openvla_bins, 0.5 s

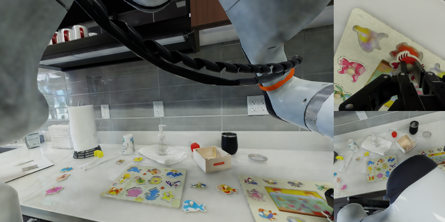R 417 245 321, 11 95 30, -96 18 -23, 12. Camera 352, -7 -99 -11

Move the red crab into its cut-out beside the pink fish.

129 131 129 129 129 128 1
